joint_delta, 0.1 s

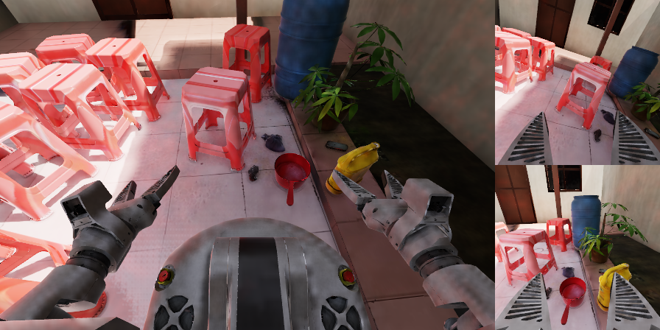R joints -124 5 10 -163 7 -19 8, 350 -266 468, 94 0 -33, 0 -100 -2, 119. L joints 122 -18 -11 -165 -19 28 -13, 344 267 460, 93 0 -36, 13 -94 33, 119. Base. Head 0 50. Camera 40 26 881, 64 0 -77, 0 -100 0

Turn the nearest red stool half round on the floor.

L500500500500500500500499 B509504501
